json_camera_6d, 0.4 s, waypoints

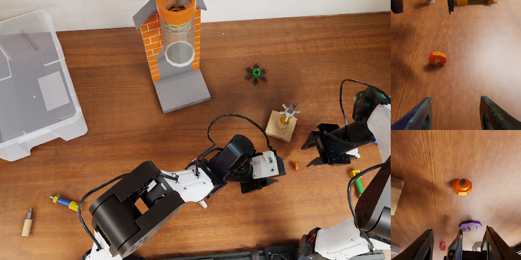R 296 68 845, -46 39 80, 15 92 -36, 43. L 206 116 864, 85 13 52, 9 92 -38, 40. Camera 893, 0 -37 -93
{"right": {"position": [0.296, 0.068, 0.845], "rotation": [0.878, 0.046, 0.477, 0.147, 0.921, -0.360], "gripper": 0.043}, "left": {"position": [0.206, 0.116, 0.864], "rotation": [0.522, -0.370, -0.768, 0.094, 0.920, -0.380], "gripper": 0.040}}

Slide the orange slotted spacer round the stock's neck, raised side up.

{"right": {"position": [0.287, 0.081, 0.856], "rotation": [0.862, 0.096, 0.497, 0.109, 0.924, -0.367], "gripper": 0.043}, "left": {"position": [0.205, 0.112, 0.856], "rotation": [0.506, -0.360, -0.784, 0.094, 0.926, -0.365], "gripper": 0.040}}
